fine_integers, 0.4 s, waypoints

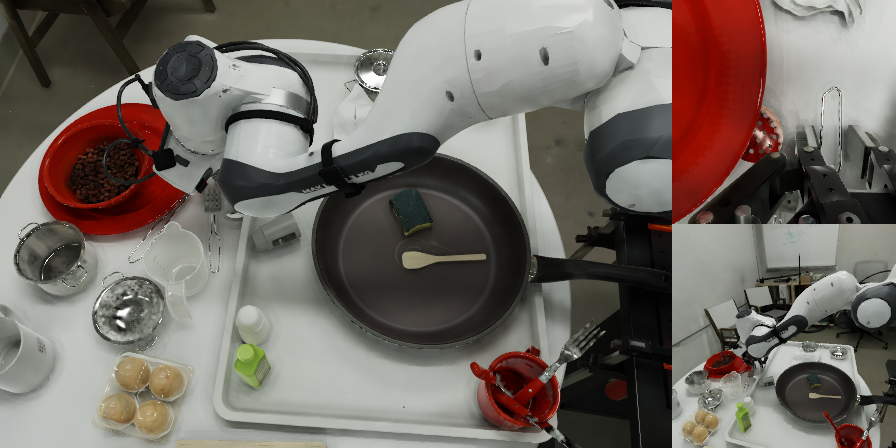R 796 -155 14, 9 -22 -97, -93 -37 0, 28. Camera 557 303 785, 6 -45 -89, -99 -13 -1
79595,-15502,1383,24750,-16807,3037,2800

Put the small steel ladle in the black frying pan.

79382,-15528,1263,24835,-16694,3104,12
